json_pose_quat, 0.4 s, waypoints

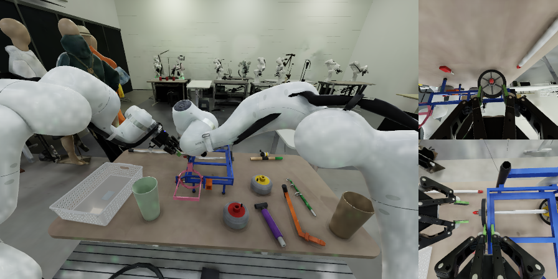R 594 103 108, 44 1 -90, 1 -100 -1, 8. L 642 176 84, 1 -70 -71, 100 2 -1, 50. Camera -102 -27 571, 88 4 -47, 6 -100 1
{"right": {"position": [0.594, 0.103, 0.108], "rotation": [0.005, -0.974, -0.005, -0.226], "gripper": 0.008}, "left": {"position": [0.642, 0.176, 0.084], "rotation": [0.270, 0.647, 0.661, -0.268], "gripper": 0.050}}

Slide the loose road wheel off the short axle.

{"right": {"position": [0.594, 0.102, 0.108], "rotation": [0.005, -0.974, -0.005, -0.227], "gripper": 0.000}, "left": {"position": [0.643, 0.154, 0.062], "rotation": [0.267, 0.646, 0.662, -0.269]}}
